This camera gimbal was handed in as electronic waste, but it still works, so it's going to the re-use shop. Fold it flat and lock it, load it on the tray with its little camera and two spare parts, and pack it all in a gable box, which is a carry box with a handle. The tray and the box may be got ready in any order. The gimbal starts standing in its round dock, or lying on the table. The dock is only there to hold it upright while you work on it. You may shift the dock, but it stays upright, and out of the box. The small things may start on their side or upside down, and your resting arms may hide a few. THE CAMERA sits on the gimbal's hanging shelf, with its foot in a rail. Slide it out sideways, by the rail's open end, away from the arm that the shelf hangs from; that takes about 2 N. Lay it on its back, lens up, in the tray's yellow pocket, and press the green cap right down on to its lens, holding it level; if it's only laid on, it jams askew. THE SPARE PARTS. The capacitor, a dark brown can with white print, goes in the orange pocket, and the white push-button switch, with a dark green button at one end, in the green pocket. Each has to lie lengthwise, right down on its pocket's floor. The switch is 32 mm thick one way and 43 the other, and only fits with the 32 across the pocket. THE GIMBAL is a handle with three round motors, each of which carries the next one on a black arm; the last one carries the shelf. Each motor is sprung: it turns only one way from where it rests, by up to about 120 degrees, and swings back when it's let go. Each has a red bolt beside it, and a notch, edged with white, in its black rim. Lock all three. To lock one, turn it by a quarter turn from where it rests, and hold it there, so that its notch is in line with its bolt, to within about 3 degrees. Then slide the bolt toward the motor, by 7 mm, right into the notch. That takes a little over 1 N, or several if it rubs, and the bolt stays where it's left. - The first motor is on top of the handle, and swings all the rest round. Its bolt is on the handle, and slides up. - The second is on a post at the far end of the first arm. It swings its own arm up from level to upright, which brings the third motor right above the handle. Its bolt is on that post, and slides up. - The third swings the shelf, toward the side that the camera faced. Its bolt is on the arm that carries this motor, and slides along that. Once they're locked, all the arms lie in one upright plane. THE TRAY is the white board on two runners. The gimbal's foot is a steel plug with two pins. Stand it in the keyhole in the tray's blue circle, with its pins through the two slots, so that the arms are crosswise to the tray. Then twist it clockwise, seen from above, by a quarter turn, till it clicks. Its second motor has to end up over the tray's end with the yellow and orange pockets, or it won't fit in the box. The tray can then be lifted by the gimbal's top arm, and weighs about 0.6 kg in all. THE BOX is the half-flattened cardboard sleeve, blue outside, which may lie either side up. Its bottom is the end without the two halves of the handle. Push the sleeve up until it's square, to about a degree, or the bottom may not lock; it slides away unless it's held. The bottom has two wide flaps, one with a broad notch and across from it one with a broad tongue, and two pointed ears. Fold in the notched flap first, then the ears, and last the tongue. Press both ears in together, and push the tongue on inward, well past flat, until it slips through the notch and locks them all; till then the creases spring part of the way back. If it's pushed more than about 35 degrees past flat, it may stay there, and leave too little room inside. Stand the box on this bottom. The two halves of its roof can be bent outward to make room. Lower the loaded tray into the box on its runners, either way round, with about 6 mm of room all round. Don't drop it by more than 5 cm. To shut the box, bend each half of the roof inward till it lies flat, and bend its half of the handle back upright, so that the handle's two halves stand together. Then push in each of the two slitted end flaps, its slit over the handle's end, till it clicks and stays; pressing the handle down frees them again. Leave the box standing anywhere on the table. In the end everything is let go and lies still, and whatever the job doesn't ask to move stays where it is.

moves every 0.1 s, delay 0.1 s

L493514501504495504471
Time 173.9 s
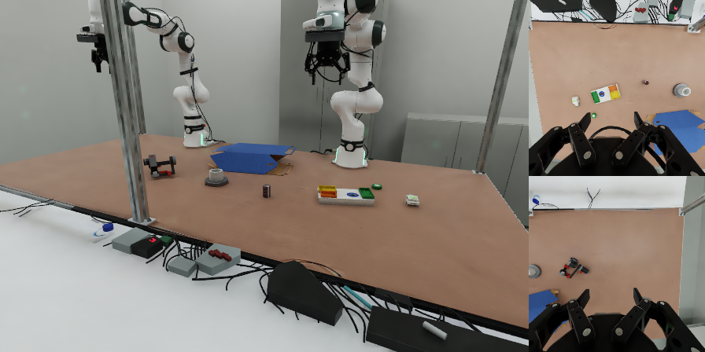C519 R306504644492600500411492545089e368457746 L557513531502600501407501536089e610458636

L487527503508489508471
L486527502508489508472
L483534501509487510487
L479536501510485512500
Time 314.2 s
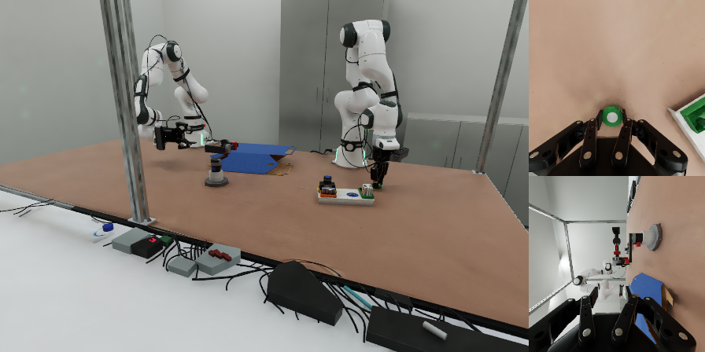C519 R415577633594499465501600499060e356475718 L627619572501600502433503426043e618458636

L480423488497509504490e611505590
L476417479495510503490e593510580
L470420475494511503490
L463440477496511502490
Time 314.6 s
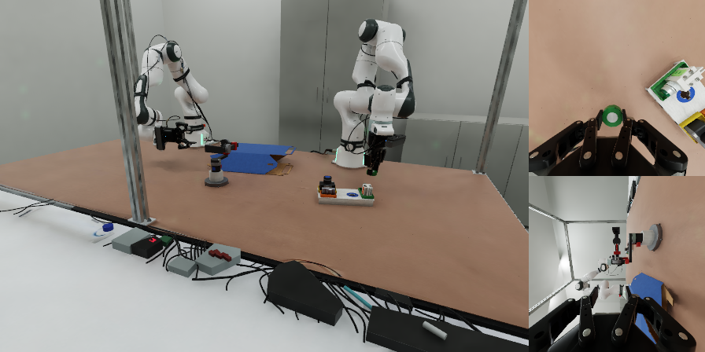C519 R415577633594499465501600499060e356475718 L618601570497600503424500435043e641457653

L461461479498511498490
L462477479500511495490
L472489483501508494490
L470494481501508494490
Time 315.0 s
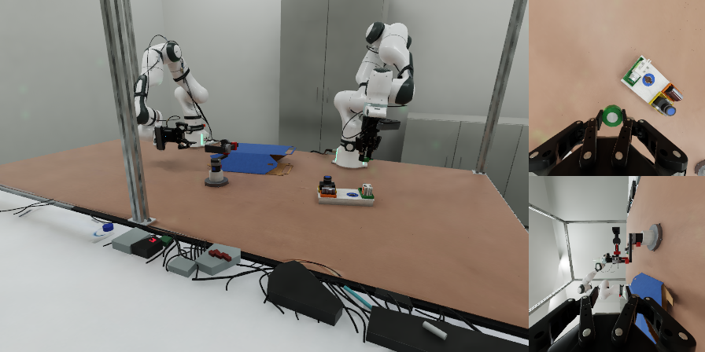C519 R415577633594499465501600499060e356475718 L606587565492600500417493444043e651461661

L469499478501508494490
L464501475501509493490
L472504477501507492490
L471506474501508492490
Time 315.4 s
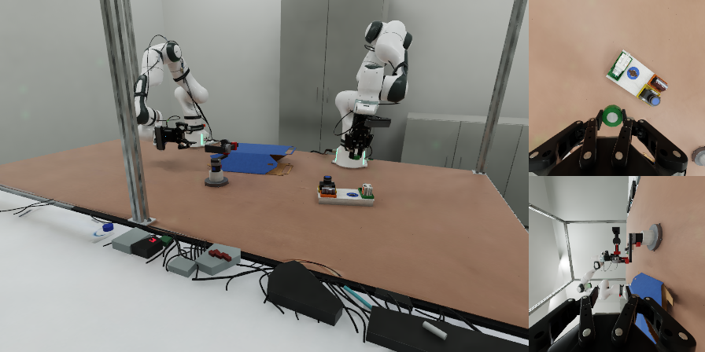C519 R415577633594499465501600499060e356475718 L595584562491600501413492452043e648459655

L468507472500508492490
L463506469499510493490
L471506472498507493490
L469508470497507492490
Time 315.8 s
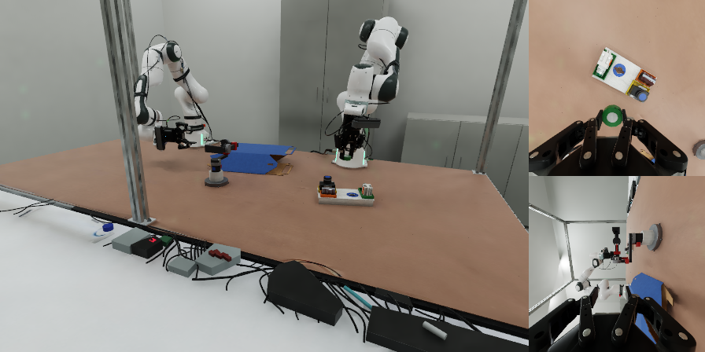C519 R415577633594499465501600499060e356475718 L585584558492600503408494461043e639457648

L467510469497508492490
L464511469497509493490
L470511470497507492490
L478518473496505492490
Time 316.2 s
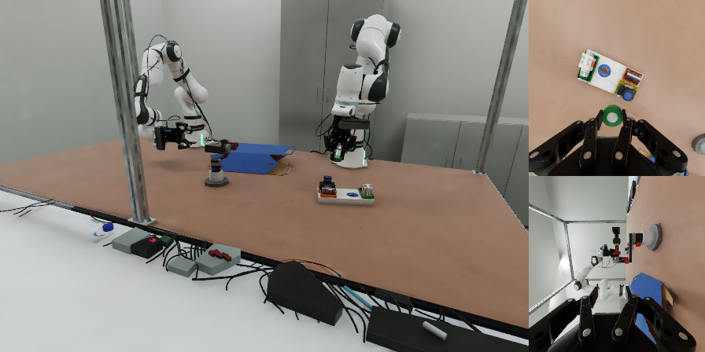C519 R415577633594499465501600499060e356475718 L575584554493600503405494469043e627456642

L484522476496504492490
L489525479496503493490
L491524481496502494490
L493518483497501494490
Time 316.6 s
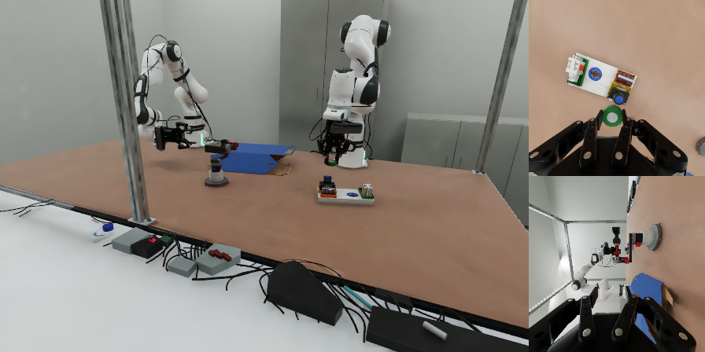C519 R415577633594499465501600499060e356475718 L570588551495600503404496473043e615456640

L494516484497501495490
L494514485497500495490
L494515486497500495490
L494517487497500495490
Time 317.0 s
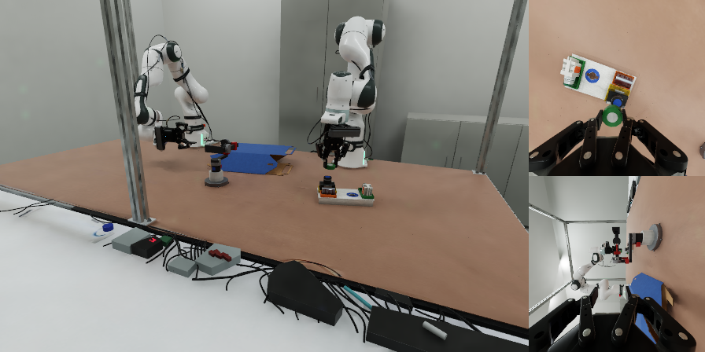C519 R415577633594499465501600499060e356475718 L569591549496600503403497474043e609457638

L494518487497500495490
L495518486497500495490
L498515486497499495490
L499513486497499495490e476507493
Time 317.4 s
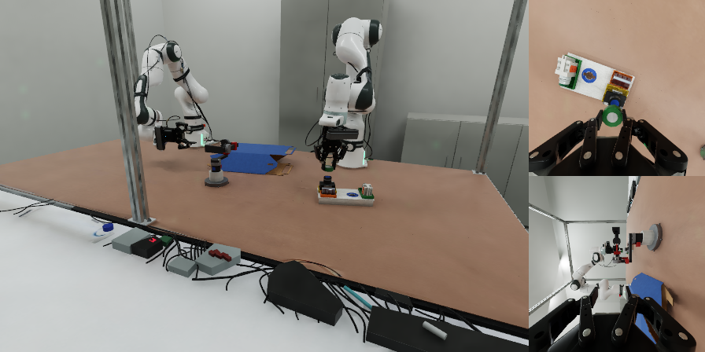C519 R415577633594499465501600499060e356475718 L567593549496600502403497474043e606458638

L500511487497499495490
L500509487497499496490
L501509488498499496490
L501509489498499496490
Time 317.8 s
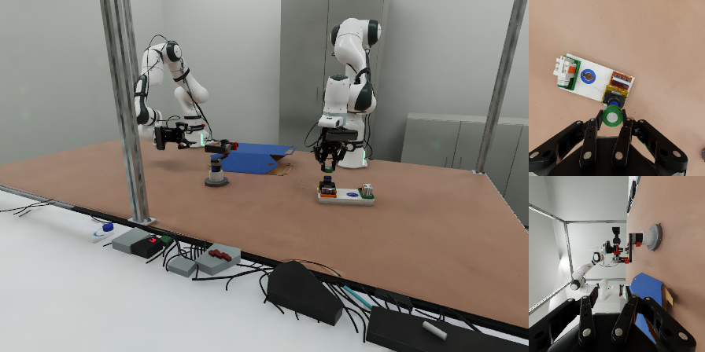C519 R415577633594499465501600499060e356475718 L567594549496600502403497474043e605458637

L500509490498500496490
L500509490498500495490
L500509490498500495490
L500509490498500495490
L500509490498500495490
L500509491498500495490
